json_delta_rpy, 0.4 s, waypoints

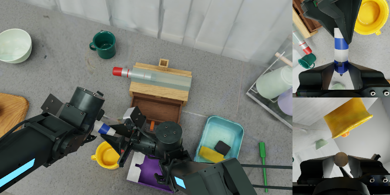R 356 144 117, 6 99 -15, -87 12 47, 30. L 373 199 142, 41 16 -90, -87 36 -34, 30. Camera 210 0 780, 38 9 -92, 24 -97 0

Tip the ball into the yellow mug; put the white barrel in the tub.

{"right": {"position": {"x": -2.0, "y": 0.6, "z": -2.1}, "rotation": {"roll": -5.1, "pitch": -18.6, "yaw": -3.7}, "grip": 0.00}, "left": {"position": {"x": -3.5, "y": 0.7, "z": -2.2}, "rotation": {"roll": 6.5, "pitch": 17.8, "yaw": 7.3}, "grip": 0.00}}
